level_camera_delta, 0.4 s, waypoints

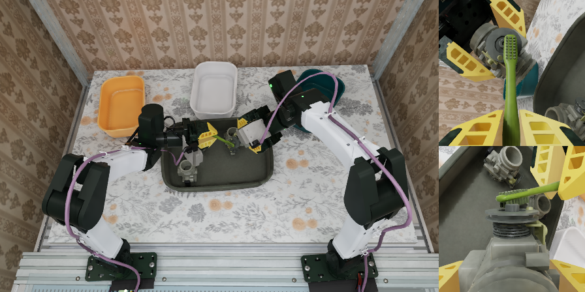R 44 772 480, -68 73 6, -47 -49 73, 59. L -54 774 488, 97 16 15, -10 93 -34, 12. Camera 956, -4 86 50, 100 5 0

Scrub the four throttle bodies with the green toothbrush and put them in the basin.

R500500500500500500459 L515501487499505501488
